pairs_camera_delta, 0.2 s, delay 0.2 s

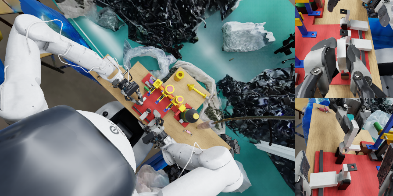R -6 92 821, -59 -80 7, 76 -59 -28, 99. L -39 20 831, 68 70 21, -71 70 -5, 11. Camera 985, 0 -8 -100

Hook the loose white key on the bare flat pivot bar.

R: position x=+0 y=+0 z=+0 rotation rx=+0.0 ry=+0.0 rz=+0.0 grip=+1 | L: position x=-1 y=+2 z=+7 rotation rx=+0.0 ry=-0.3 rz=+0.0 grip=-11
